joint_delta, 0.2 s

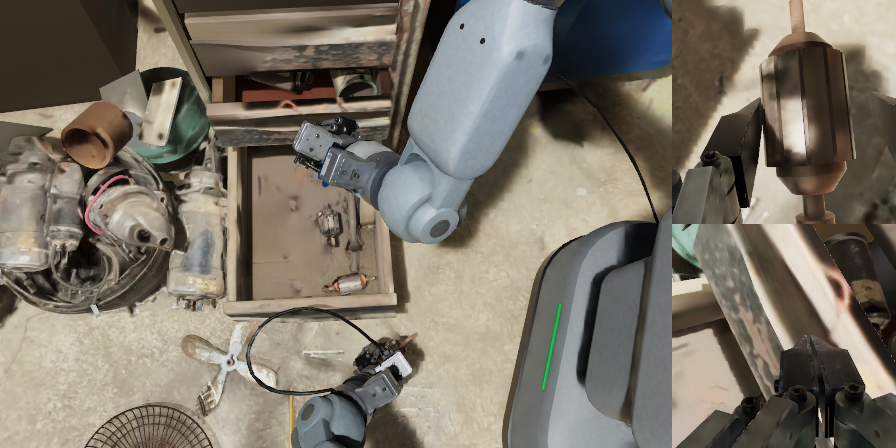R joints -129 -77 68 108 145 14 76, 559 -192 424, 68 -46 -58, -15 -85 50, 3. L joints -13 -53 105 -84 -20 -16 30, 302 98 127, -26 -47 -84, -79 61 -10, 53. Camera 393 156 1187, 9 -26 -96, -96 -30 -1

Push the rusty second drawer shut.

R504515488500492495489499 L446547497460472500536460
